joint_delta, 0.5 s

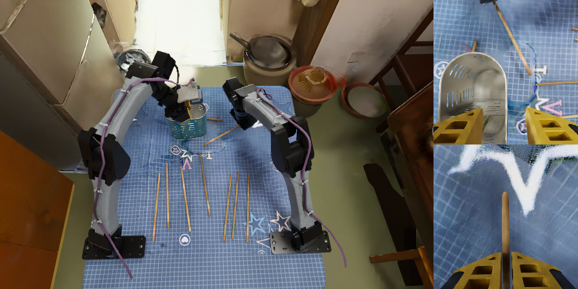R joints 24 131 109 -59 16 83, 459 -158 46, 25 -19 -95, -85 -51 -12, 4. L joints -22 127 129 -77 28 59, 414 59 184, 4 -52 -85, -100 -9 1, 32. Camera -110 -19 920, 47 -2 -88, -3 -100 1

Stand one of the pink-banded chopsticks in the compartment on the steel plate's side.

R500475502486497497496 L500500500500500500501
